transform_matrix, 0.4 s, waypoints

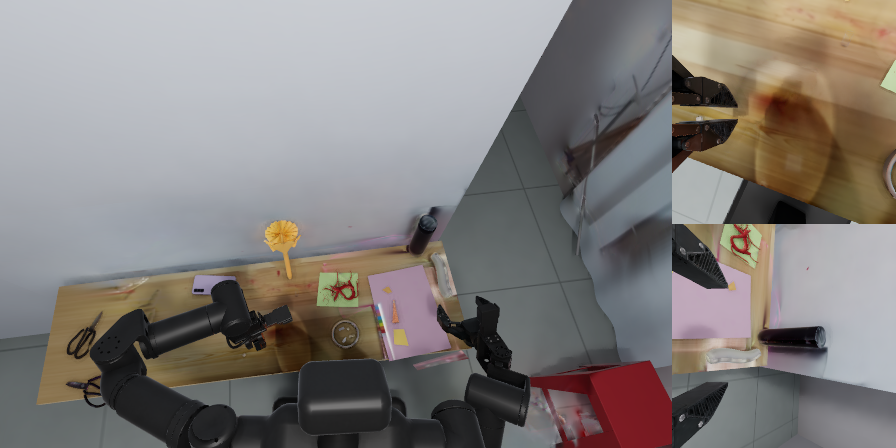R 373 -332 218, 79 22 -57, 26 -97 -1, 108. L 260 262 53, 0 0 -100, -90 -45 0, 17. Camera 52 -4 1353, 44 3 -90, 4 -100 -1
right matrix: 0.556 0.256 0.791 0.373 0.136 -0.967 0.217 -0.332 0.820 -0.013 -0.572 0.218; gripper: 0.108
left matrix: 0.445 -0.895 0.002 0.260 -0.895 -0.445 -0.003 0.262 0.004 -0.001 -1.000 0.053; gripper: 0.017

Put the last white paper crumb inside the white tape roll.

left matrix: 0.645 -0.765 -0.005 0.222 -0.765 -0.645 0.003 0.321 -0.005 0.002 -1.000 0.050; gripper: 0.018
